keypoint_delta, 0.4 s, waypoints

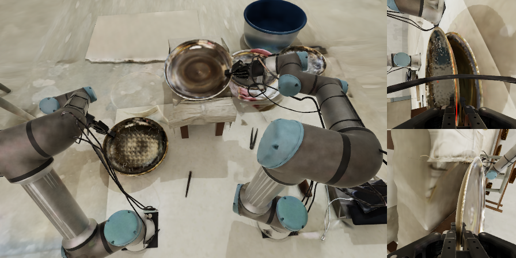R 143 672 706, -86 42 27, -48 -86 -18, 9. L -446 907 521, 83 47 -30, -44 88 17, 11. Camera 1000, -2 86 52, 100 2 0

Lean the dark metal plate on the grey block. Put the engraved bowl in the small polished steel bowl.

R500514499508516502491486496 L500513499494511502505487497
